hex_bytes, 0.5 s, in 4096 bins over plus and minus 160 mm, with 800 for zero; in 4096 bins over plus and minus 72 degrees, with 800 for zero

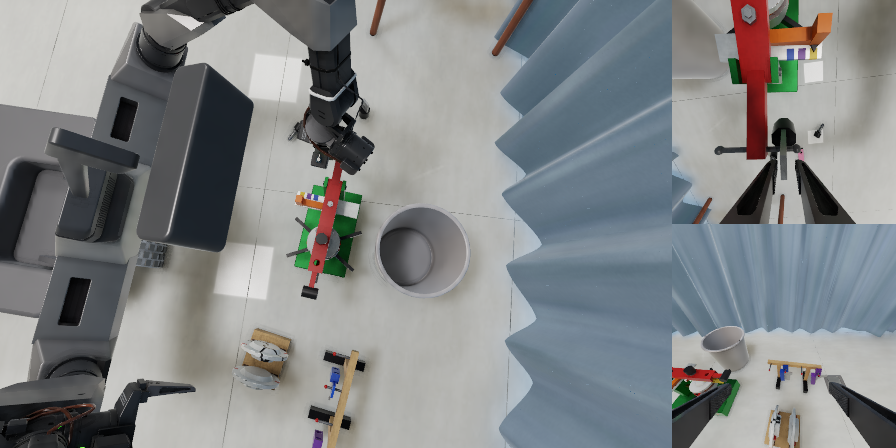R -235 565 -212, 77 63 -10, -13 0 -99, 94. L -15 757 321, 5 96 28, -97 -1 23, 19. Camera 1080, 0 99 16, 100 0 0

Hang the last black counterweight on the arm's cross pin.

889803AFE80662D80D70357E7617D67E385D6ECB85
